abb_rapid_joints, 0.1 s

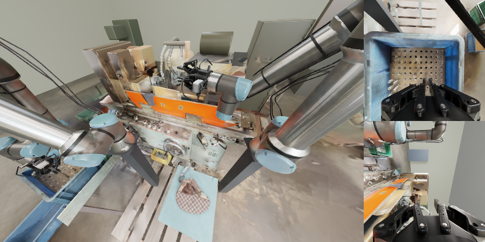R joints 142 -88 142 -234 -88 90, 199 56 687, 58 81 0, 0 0 100, 44. L joints 181 -56 130 -165 -86 19, -158 886 191, -7 2 -100, -95 30 7, 12. Camera -337 0 881, 70 8 -71, 7 -100 -4
T_ROB_R: MoveAbsJ [142.3,-88.1,142.4,-234.4,-87.9,90.1], vmax, fine, tool0;
T_ROB_R: g_MoveTo 44.1;
T_ROB_L: MoveAbsJ [181.3,-55.6,129.6,-165.3,-86.1,18.8], vmax, fine, tool0;
T_ROB_L: g_MoveTo 12.2;

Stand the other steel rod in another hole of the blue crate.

T_ROB_R: g_MoveTo 43.6;
T_ROB_L: MoveAbsJ [183.2,-55.3,128.2,-163.8,-88.5,20.7], vmax, fine, tool0;
T_ROB_L: g_MoveTo 0.3;
